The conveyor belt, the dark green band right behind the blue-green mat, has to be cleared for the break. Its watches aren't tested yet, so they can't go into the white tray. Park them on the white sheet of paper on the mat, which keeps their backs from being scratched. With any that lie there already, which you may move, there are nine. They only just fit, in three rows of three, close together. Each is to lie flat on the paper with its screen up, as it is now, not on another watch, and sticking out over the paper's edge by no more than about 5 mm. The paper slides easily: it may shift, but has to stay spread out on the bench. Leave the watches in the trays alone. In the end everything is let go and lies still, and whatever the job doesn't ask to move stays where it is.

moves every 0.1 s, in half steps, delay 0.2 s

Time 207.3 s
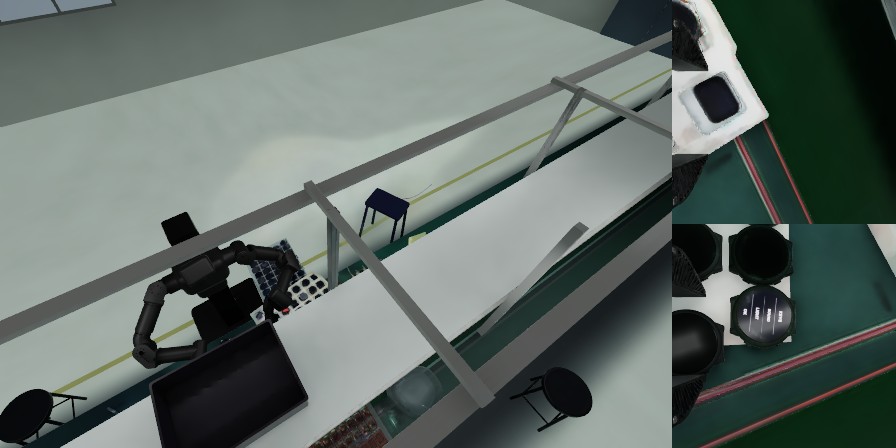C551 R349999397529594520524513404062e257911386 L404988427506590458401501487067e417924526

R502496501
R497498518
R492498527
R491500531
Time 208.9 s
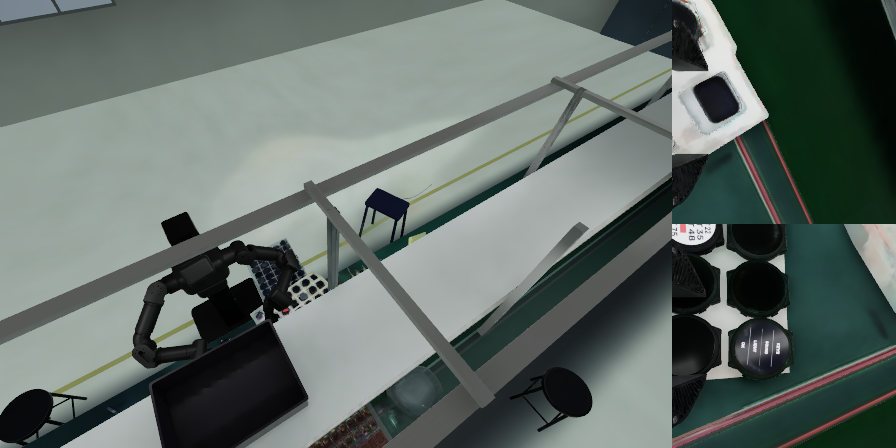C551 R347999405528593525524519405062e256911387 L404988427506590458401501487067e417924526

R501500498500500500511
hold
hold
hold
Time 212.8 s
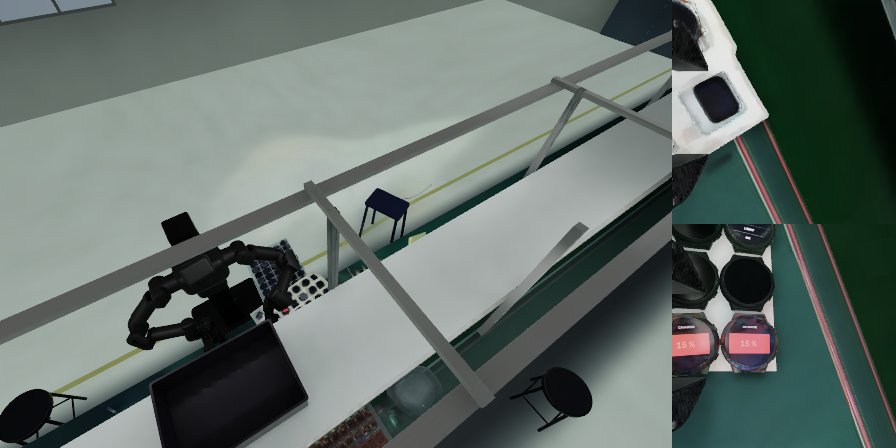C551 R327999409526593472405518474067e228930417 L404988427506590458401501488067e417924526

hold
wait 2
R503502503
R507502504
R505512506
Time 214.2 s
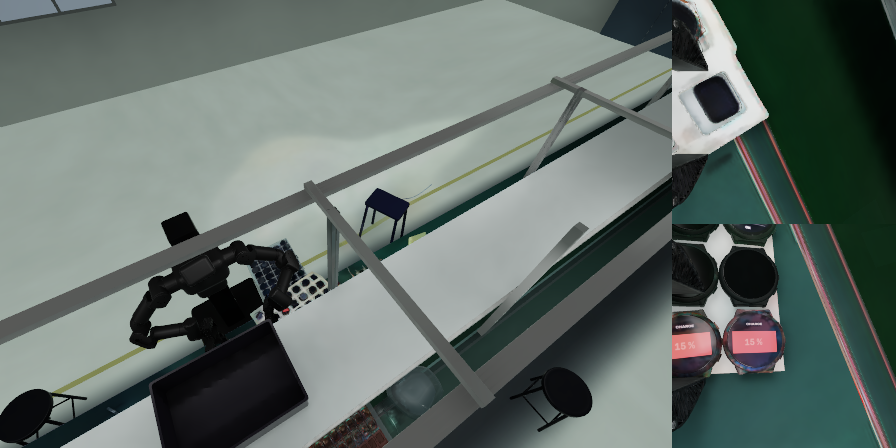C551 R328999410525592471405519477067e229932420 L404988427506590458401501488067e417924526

R508500502
R506500502
hold
hold
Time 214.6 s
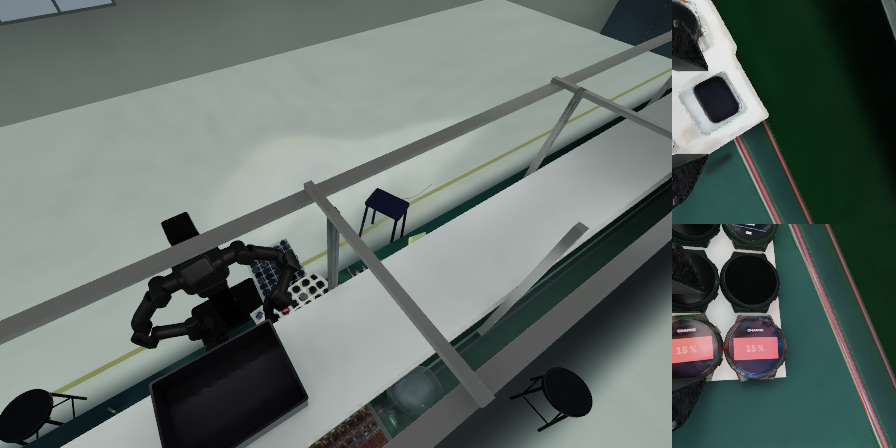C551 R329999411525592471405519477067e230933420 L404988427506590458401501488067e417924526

hold
hold
R500498500500498500515
R500500500500498500515
R500500500500500500511
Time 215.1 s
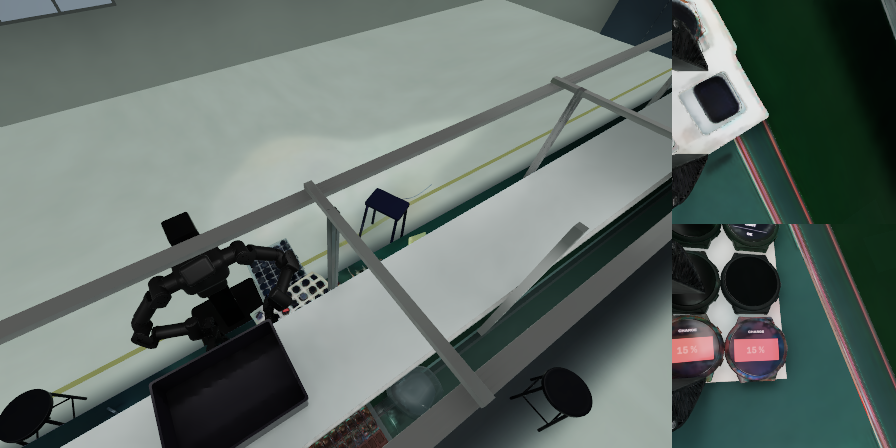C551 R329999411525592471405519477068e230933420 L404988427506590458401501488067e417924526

hold
hold
hold
hold
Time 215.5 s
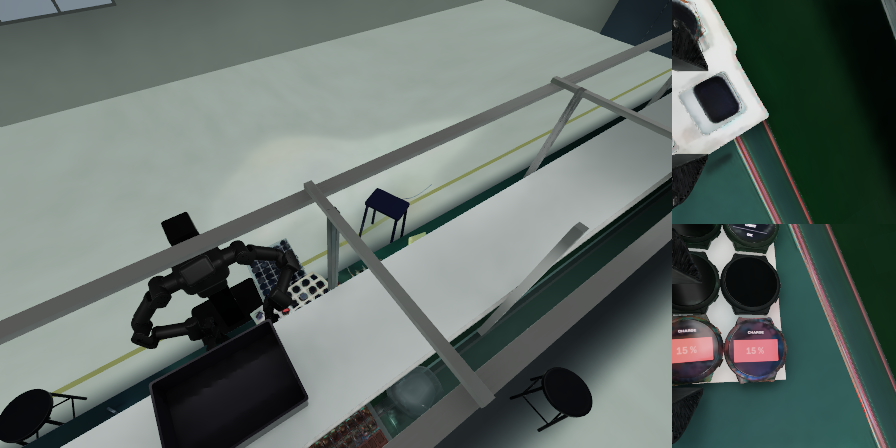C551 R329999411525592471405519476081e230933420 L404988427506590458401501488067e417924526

R498490499
R496480499
R499468498499500504500
R502462494498500508500
R516446496496500515514
R506440479493498523514
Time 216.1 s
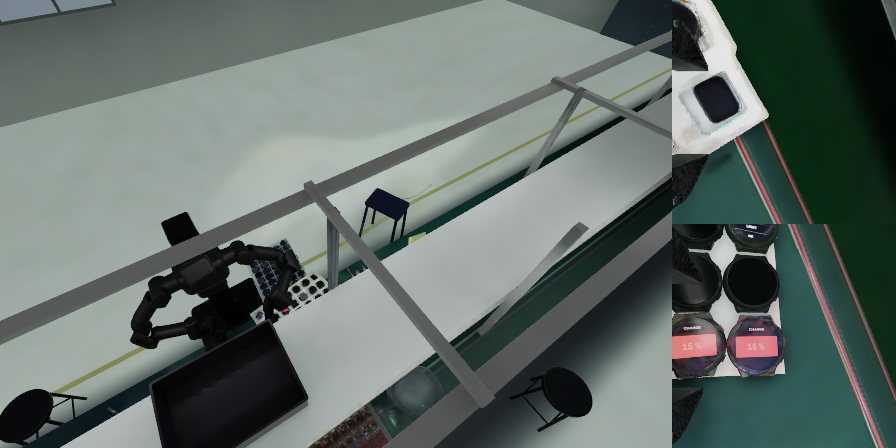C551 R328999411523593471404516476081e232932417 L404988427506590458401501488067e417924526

R528452498494498515511
R498464477488498519518e695310286
R476466460482500526515e688310333
R463474441481502524511e637346387
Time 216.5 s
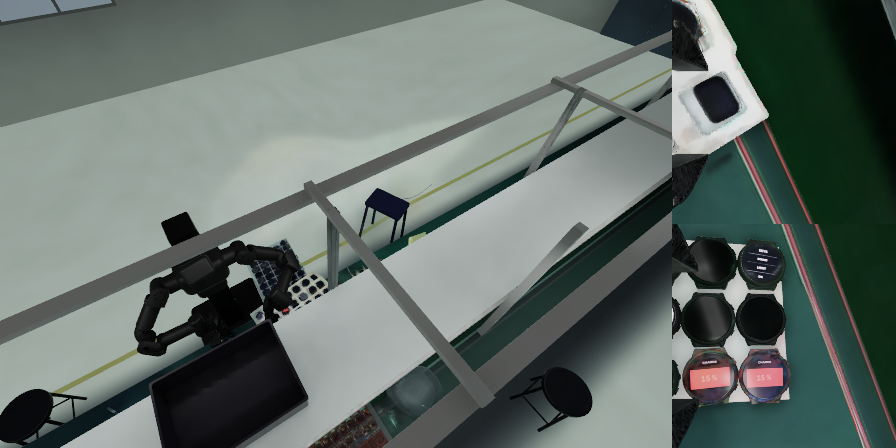C551 R335992416519595475404512475095e247926401 L404988427506590458401501488067e417924526

R466482436480502517505e581392436
R489486457486500506500
R500496494
hold
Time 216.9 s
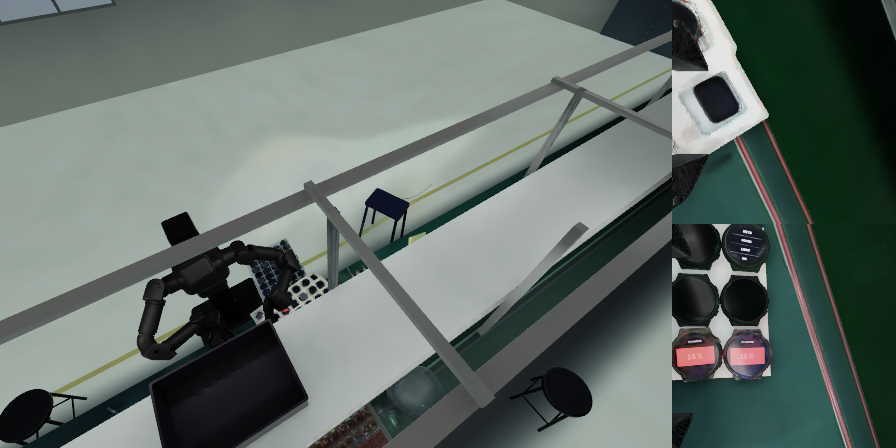C551 R332989411508594468403500476108e267906383 L404988427506590458401501488067e417924526

hold
hold
hold
hold
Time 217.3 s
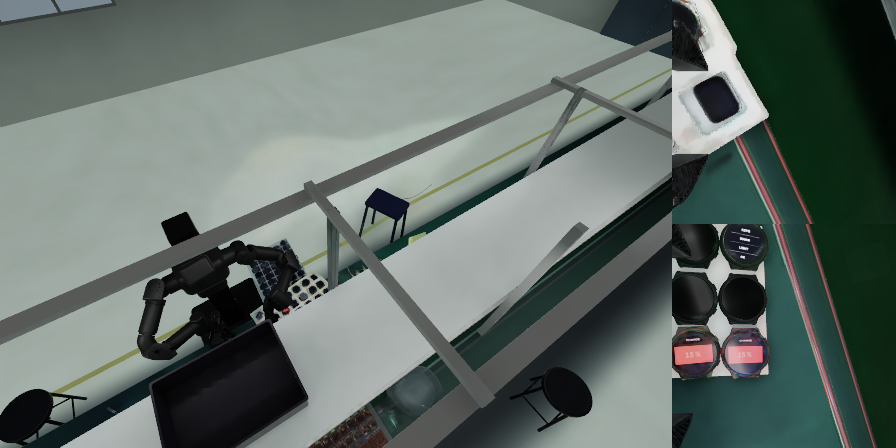C551 R332988410508594467403499476108e268905383 L404988427506590458401501488067e417924526

hold
hold
hold
hold
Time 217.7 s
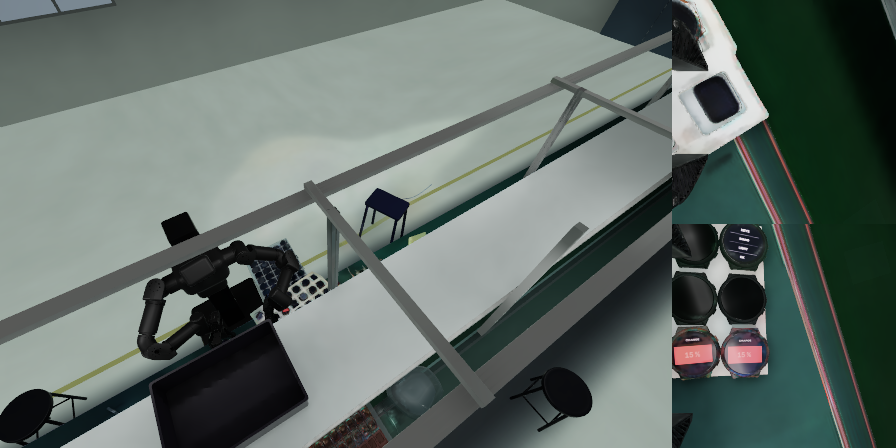C551 R332988410508594467403499476108e268905383 L404988427506590458401501488067e417924526

hold
hold
hold
hold
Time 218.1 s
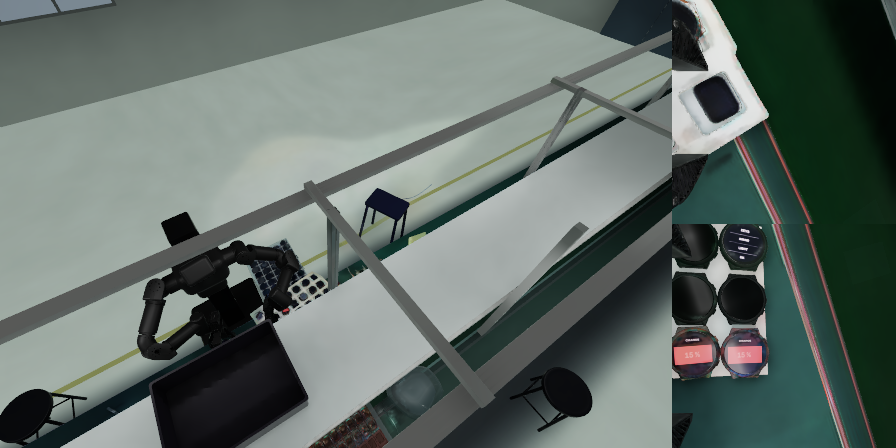C551 R332988410508594467403500476108e268905383 L404988427506590458401501488067e417924526

done
